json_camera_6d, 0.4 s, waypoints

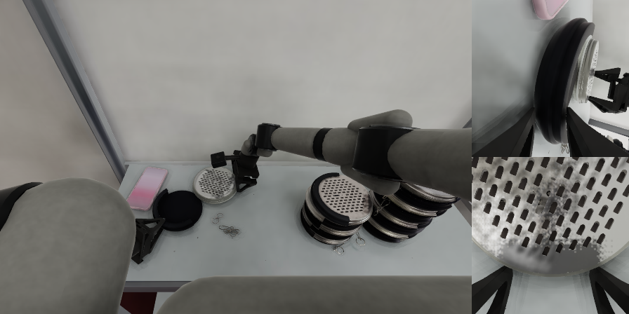R 7 80 768, -27 70 66, -15 -71 69, 69. L -212 190 646, 47 -23 85, 26 -89 -38, 28. Base. Camera 618, 2 -71 -71
{"right": {"position": [0.007, 0.080, 0.768], "rotation": [-0.950, -0.092, -0.298, -0.149, -0.705, 0.693], "gripper": 0.069}, "left": {"position": [-0.212, 0.190, 0.646], "rotation": [-0.845, -0.396, 0.359, 0.257, -0.890, -0.377], "gripper": 0.028}, "base": [0.000, 0.000, 0.000]}

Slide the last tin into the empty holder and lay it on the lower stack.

{"right": {"position": [-0.006, 0.087, 0.764], "rotation": [-0.934, -0.062, -0.351, -0.214, -0.690, 0.692], "gripper": 0.069}, "left": {"position": [-0.212, 0.190, 0.646], "rotation": [-0.846, -0.395, 0.359, 0.256, -0.890, -0.377], "gripper": 0.000}, "base": [0.000, 0.000, 0.000]}
